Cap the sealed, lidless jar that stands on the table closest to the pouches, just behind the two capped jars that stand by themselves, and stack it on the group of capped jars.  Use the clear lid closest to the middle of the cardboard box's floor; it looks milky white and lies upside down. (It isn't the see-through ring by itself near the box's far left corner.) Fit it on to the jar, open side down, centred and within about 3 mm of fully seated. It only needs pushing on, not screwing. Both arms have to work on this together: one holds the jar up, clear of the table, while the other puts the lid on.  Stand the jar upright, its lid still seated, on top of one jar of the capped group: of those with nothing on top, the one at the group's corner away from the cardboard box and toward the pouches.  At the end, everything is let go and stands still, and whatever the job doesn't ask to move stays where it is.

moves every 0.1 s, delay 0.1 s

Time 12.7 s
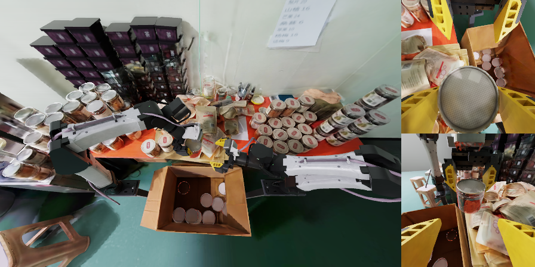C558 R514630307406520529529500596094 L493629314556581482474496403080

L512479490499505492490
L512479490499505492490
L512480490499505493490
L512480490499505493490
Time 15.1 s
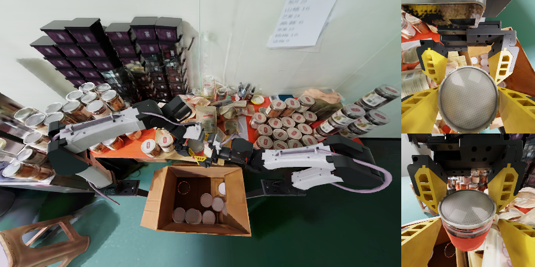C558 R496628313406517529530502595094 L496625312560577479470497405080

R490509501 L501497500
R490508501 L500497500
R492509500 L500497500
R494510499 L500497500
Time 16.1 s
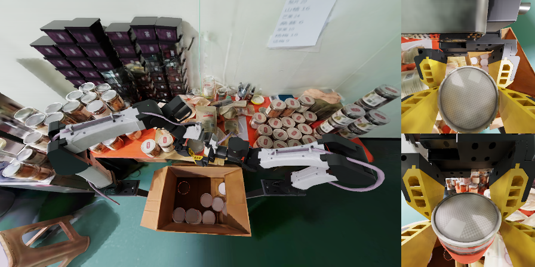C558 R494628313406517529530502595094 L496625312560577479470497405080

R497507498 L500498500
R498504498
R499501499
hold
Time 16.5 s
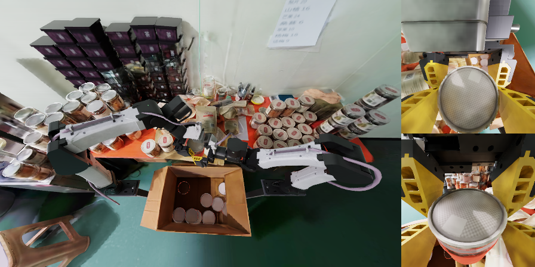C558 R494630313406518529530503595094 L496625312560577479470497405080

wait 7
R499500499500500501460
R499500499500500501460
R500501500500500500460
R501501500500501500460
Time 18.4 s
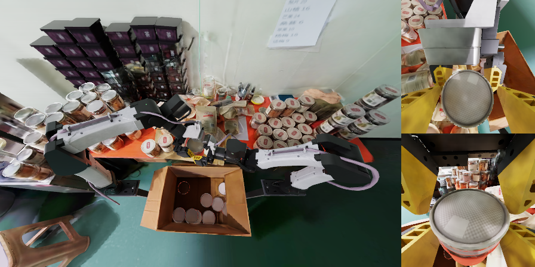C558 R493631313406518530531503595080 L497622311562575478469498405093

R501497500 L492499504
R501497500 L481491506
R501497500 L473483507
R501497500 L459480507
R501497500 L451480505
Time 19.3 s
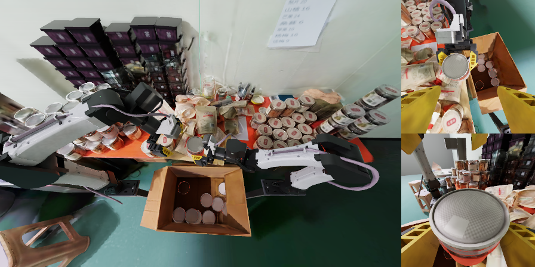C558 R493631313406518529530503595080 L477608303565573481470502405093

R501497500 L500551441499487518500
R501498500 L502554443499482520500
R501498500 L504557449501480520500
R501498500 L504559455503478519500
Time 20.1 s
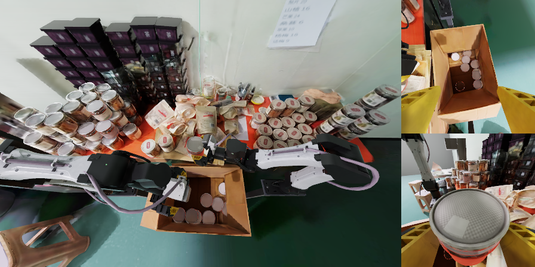C558 R493631313406518529530503595080 L485631262556581486482495402093

R501498500 L500607512506491513500
R501498500 L498608511507493513500
L498608510507495513500
L498607509507496513500
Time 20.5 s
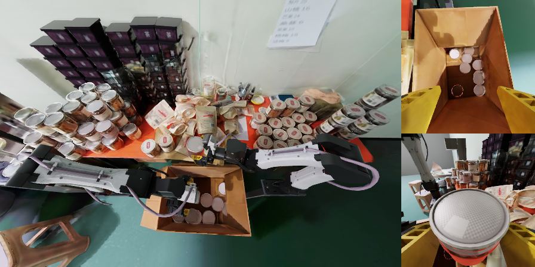C558 R493631313406518530530503595080 L492657263557582489487495401093

L500605509506497513500
L500604508506497513500
L499604509506497512500
L499602509506497512500
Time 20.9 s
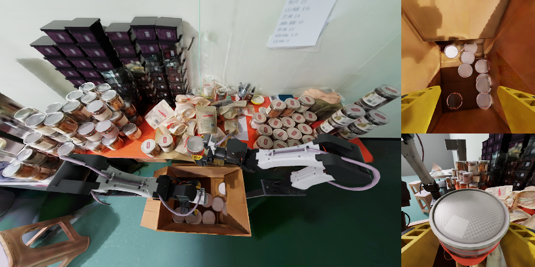C558 R493630313406517530530503595080 L499684262555583489488495401093

L501595508506497511500
L507586508506497508500
L506572508506497506500
L500564508506497506500
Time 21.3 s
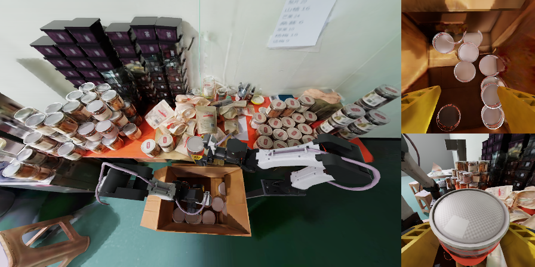C558 R493630313406517530530503595080 L505709262552585489488495401093

L493550509506497506500
L490540509506497506500
L487530509506497506500
L486525509505497506500
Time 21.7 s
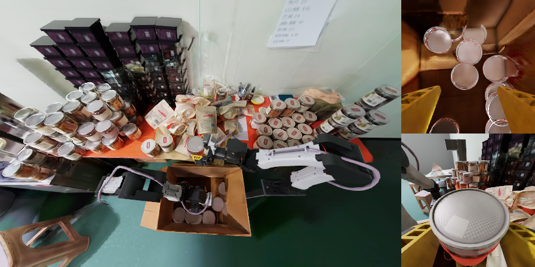C558 R493630313406517530530503595080 L508716261552585489488495401093

L484524510505497506500
L484524510506497507500
L483524510506497507500
L483525510506497507500
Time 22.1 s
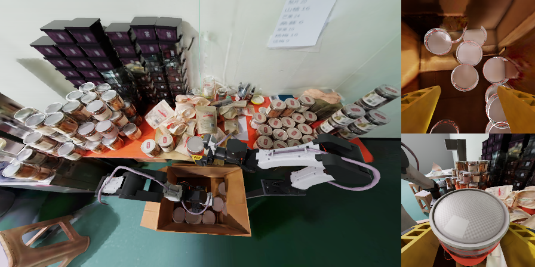C558 R493630313406518530530503595080 L508715261553584489488495401093

L481526510506497507500
L481526510506497507500
L484530510506501505500
L487535509506505502500
L491544509507513497500
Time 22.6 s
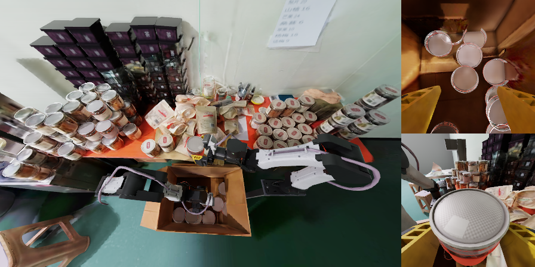C558 R493630313406518530530503595080 L510716261556582489487496401093

L494551508507520494500
L491551510508520496500
L487547511507517499500
L485536509506511502500
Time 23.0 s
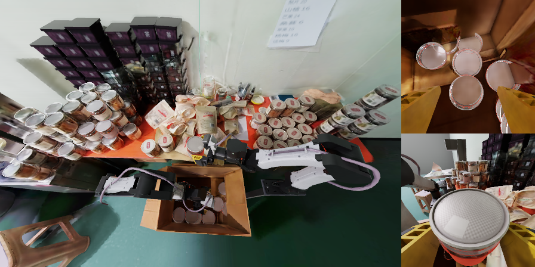C558 R493630313406518530530503595080 L514724261564574480468502405093

L484528508505506504500
L483525508505502505500
L482526510504500506500
L482526511504499506500
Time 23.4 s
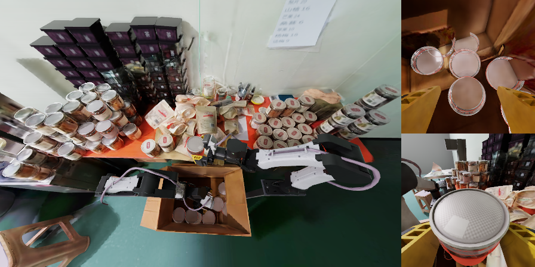C558 R493630313406518530530503595080 L515725260564573477462503407093

L482526511504499507500
L482526511504498507500
L482526512504498507500
L481527512504498507500
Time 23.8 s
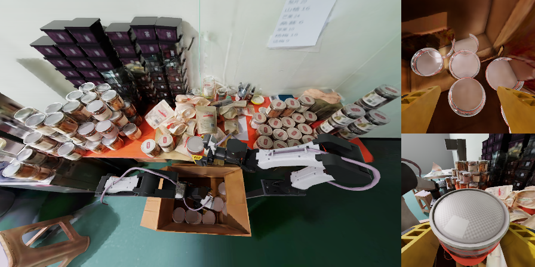C558 R493630313406518530530503595080 L515725260564573476462504408093

L481527512504498507500
L481527512504498507500
L481527512504498507500
L480527512504498507500
L483524511504498506500
L488515508503498505500
L491510507503498503500
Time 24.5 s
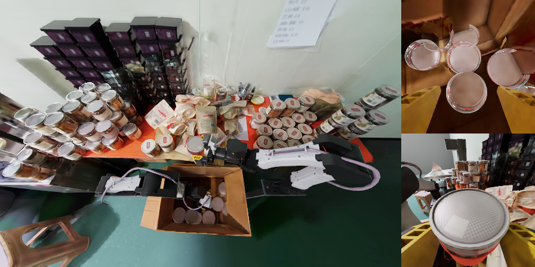C558 R493630313406518530530503595080 L512729261562575477462503408093

L491510507503498503500
L492510507503498503500
L492509507503498503500
L492509507503498503500
L492509507503498503500
L492509507503498503500
L492509507503498503500
L492509506502498503500
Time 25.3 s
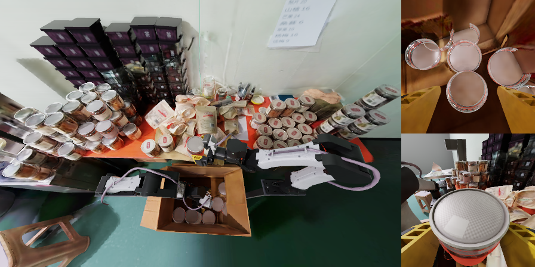C558 R493630313406518530530503595080 L512729262561576478462504408093

L492508504501498502500
L493506502
L494505501
L494504501
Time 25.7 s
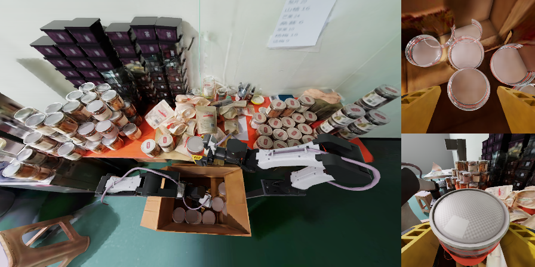C558 R493630313406518530530503595080 L511730263561577480463505407093

L495504501
L495504500
L495504500
L495503501
L495503500
L495503500
L495503500
L495503500
L495503500
L495503500
L495503500
L497502500
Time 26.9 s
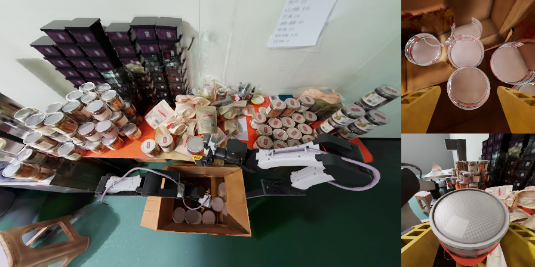C558 R493630313406518530530503595080 L510731263560577480463505407093

hold
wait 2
L500502500
L501504500
L502508500
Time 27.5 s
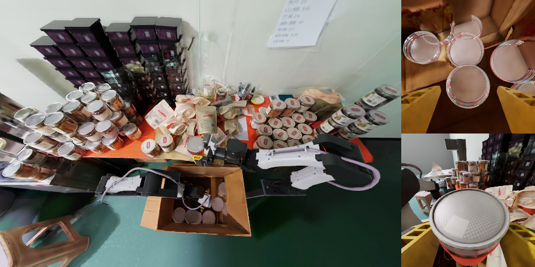C558 R493630313406518530530503595080 L509732263560577480463504407093

L504509500
L508505500
L513501500
L514500499
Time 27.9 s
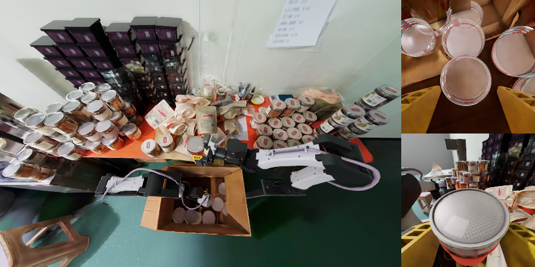C558 R493630313406518530530503595080 L507736263558579480464504407093

L514501499
L513500499
L513499499
L513499499
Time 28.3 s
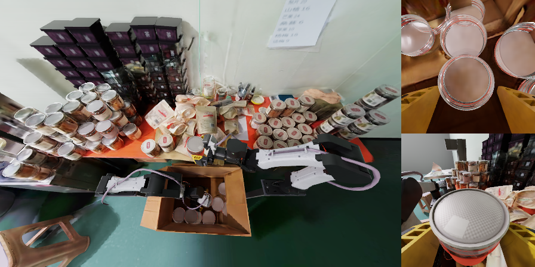C558 R493630313406518530530503595080 L508738263558579481464504407093

L513497499
L512496499
L512494498
L512494498
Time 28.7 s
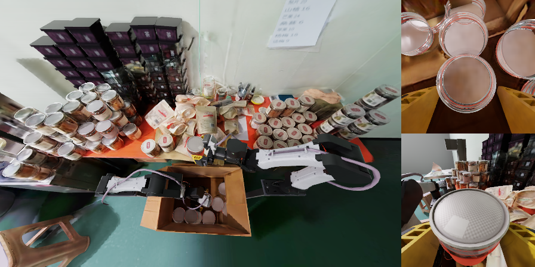C558 R493630313406518530530503595080 L508739263558579481464504407093

L512494498
L512494498
L512494498
L510495499
L506497499
L502498499
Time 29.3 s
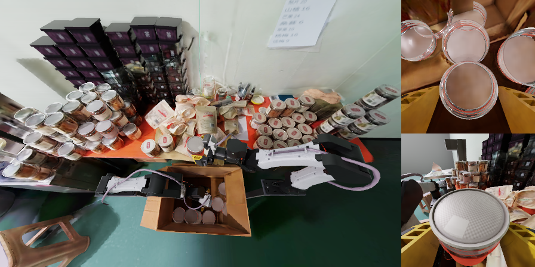C558 R493630313406518530530503595080 L511738263560577480464505407093

hold
hold
L501499499500501500460
L501499499500501500460
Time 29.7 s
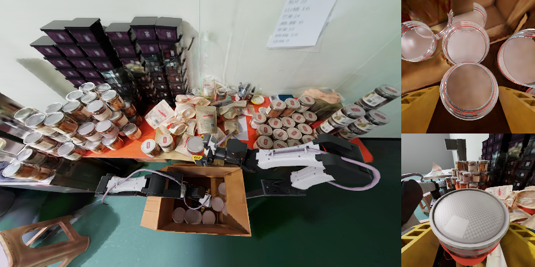C558 R493630313406518530530503595080 L511738263560577480464505407084

L501499499500501500460
L501499499500501500460
L501499499500501500460
L500495499
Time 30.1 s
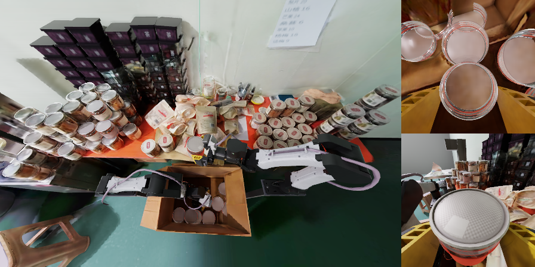C558 R493630313406518530530503595080 L511738263560577480464505407084

L499492499
L496480499500500501490
L493468500
L488447500500497502490
L489431500500495500490
L487420501500493501490
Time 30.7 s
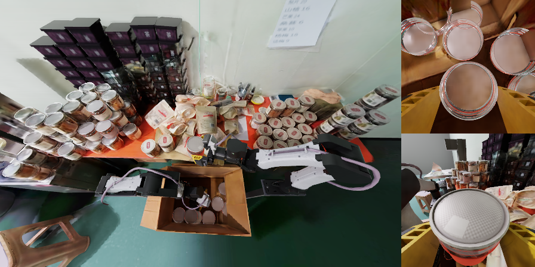C558 R493630313406518530530503595080 L505728264555581481465502406084

L483418502500491502490
L477420502500490503490
L475421501501489503490
L474422500501489503490
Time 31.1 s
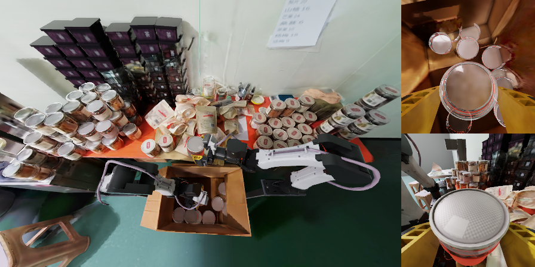C558 R493630313406518530530503595080 L498703265551585486473500404084

L474423500501489503490
L474424502501488503490
L472426503501488503490
L472428507501489501490
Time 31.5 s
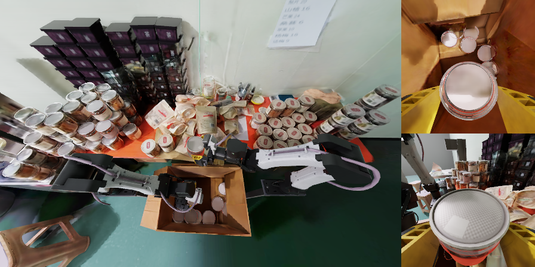C558 R493630313406518530530503595080 L487680266542590491484498401084

L476426510501489498490
R501501495500498500490 L478425516501490496490
R503503490500497500490 L476426520502491495490
R506505478501494500490 L482427522502492495490
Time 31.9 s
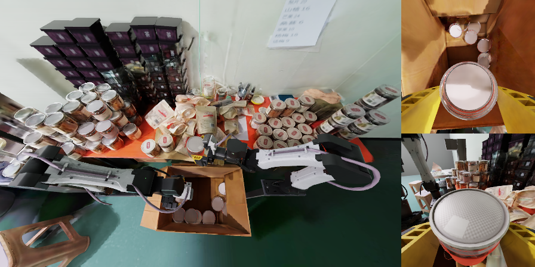C558 R494631313406518529530503595080 L475658269537593495492497400084

R508505467501492500490 L488426520502493495490
R509505454502488500490 L501422514502495494490
R510506448503486500490 L507420510502497494490
R511507446503486499490 L516424506502498493490
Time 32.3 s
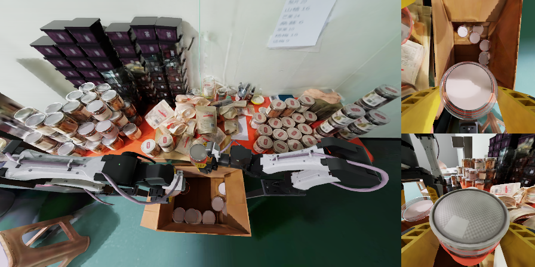C558 R498633300404518520521502598080 L471634273538593497497498400084

R511509445503486499490 L521434505502498495490
R511509449503487499490 L526456504502499498490
R511509453503488499490 L530469504502499498490
R509507464503491499490 L531483504
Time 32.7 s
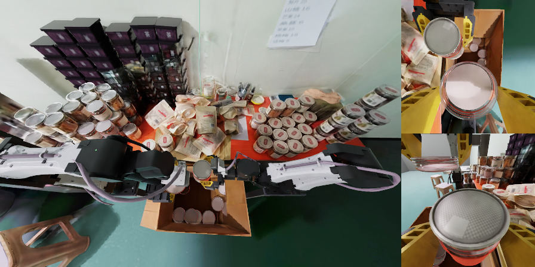C558 R502637283402520505506501600080 L480616273541591497498498400084

R507504473503493500490 L529491505
R503501484502496501490 L521496505
R502501491502498501490 L514497504
R501501496 L506496504
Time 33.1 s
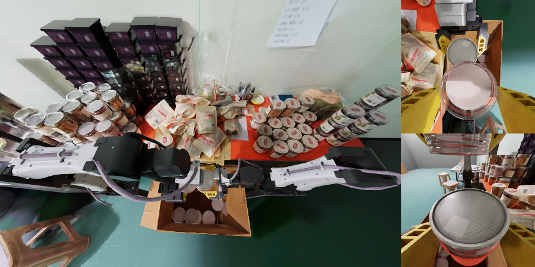C558 R504637276402520499499500600080 L489615273541591497498498400084

R500501497 L502495504
R500501498 L500496504
R500501498 L500497504
R500501498 L500497504
R500501498 L499497504
R500501498 L499497504
R500501498 L500497504
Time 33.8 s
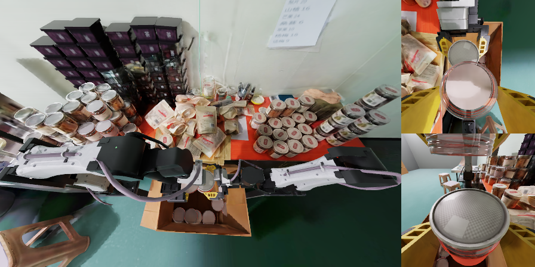C558 R504637276402519499499499600080 L490615273541591497498498400084

L499497504
L499497504
L499497504
L499497504
L499497504
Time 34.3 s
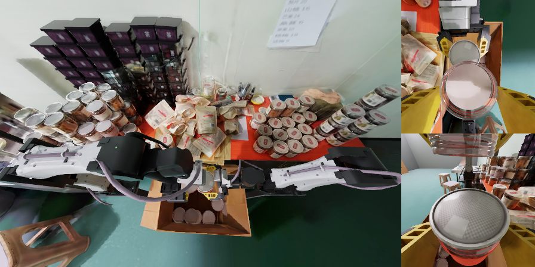C558 R504637275402519499499498600080 L490615273541591497498498400084

L500497504
L500497503
L500497502
L500498501
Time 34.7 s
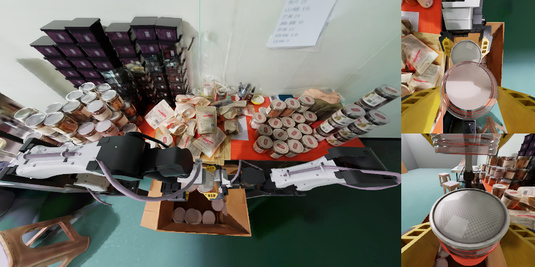C558 R504637275402519499499498600080 L490615274541591499499499400084

L499498501
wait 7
L505501500
L509503500
L519509501
L528516502500499500490
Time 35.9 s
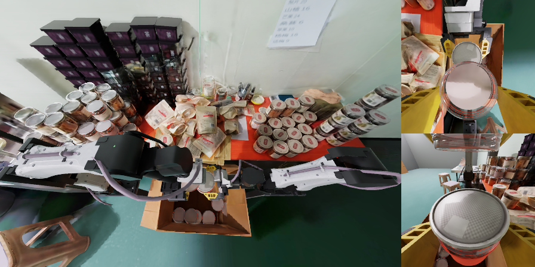C558 R504637275402519499499498600080 L491614275543590499498500400084

L533522502
L532522502499499501490
L526519502
L521517501
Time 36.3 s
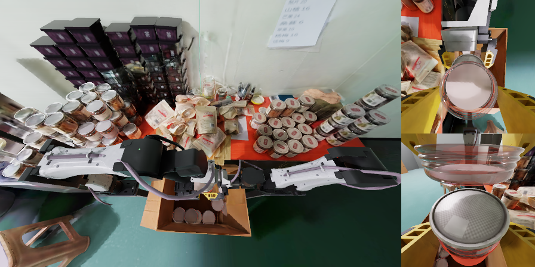C558 R504637275402519499499498600080 L501620276542591500499500400084

L512515499
L508514498
L504514498
L500517498
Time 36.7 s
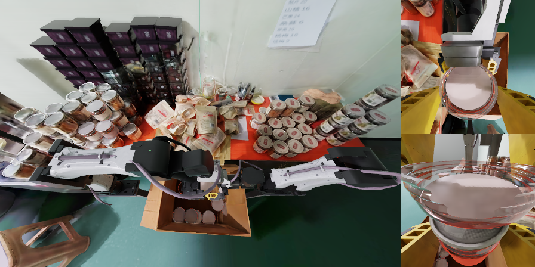C558 R504637275402519499499498600080 L504621276545589500500500400084

L498518498499499503490
L497516498499499503490
L497513498
L497511498
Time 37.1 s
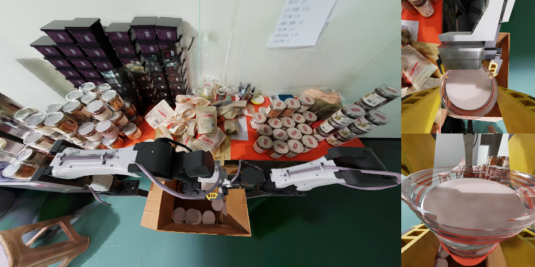C558 R504638275402520499499498600080 L505623276545589500500500400084

L497511498499499502514
L497511498499500502511
L497511498499499503509
L497510498
